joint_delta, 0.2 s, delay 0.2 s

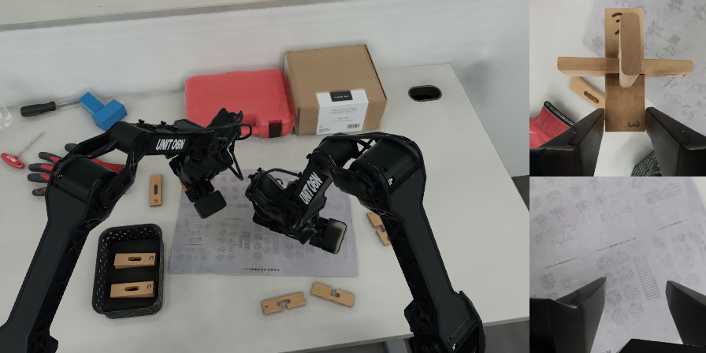R joints 35 128 52 -2 24 63, 312 -150 85, 38 -22 -90, -47 -89 2, 46. L joints -35 147 99 -37 -24 27, 430 97 111, 30 29 -91, -80 -44 -41, 28. Camera -136 -28 949, 56 -5 -83, -9 -100 0

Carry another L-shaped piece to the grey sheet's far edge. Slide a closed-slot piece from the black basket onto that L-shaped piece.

R394538589363449572501 L473676753376350521472
